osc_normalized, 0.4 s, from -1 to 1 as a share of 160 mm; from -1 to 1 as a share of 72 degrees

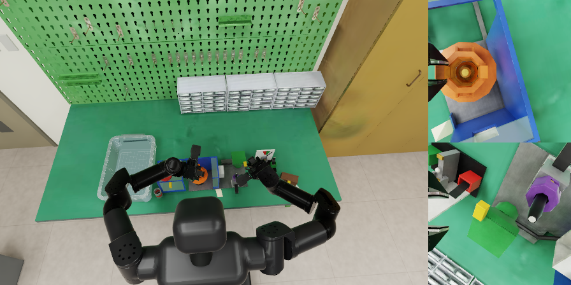R 520 -297 172, 63 -2 -78, 66 54 52, 34. L 473 29 165, 30 -8 -95, -27 -96 -1, 16. Camera -109 -39 1425, 53 -3 -85, -8 -100 -1

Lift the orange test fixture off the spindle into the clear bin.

[-0.037, 0.051, 0.077, 0.091, 0.001, -0.118, 0.36, 0.003, 0.002, 0.219, 0.000, 0.000, 0.000, 0.95]
